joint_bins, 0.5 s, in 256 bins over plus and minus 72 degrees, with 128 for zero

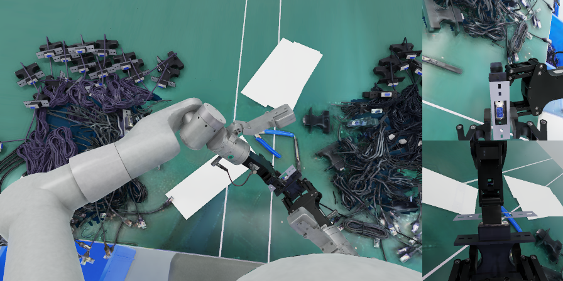R joints -32 44 -23 -121 -12 7 -5, 342 -116 106, 81 47 -35, 58 -59 55, 40. L joints -53 31 72 -91 -72 53 -23, 353 -72 139, -13 -74 -66, -80 -31 51, 22. Camera 116 67 879, 39 4 -92, 11 -99 0

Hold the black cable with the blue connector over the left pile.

128 128 128 128 128 128 128 0 125 127 134 129 124 124 130 39
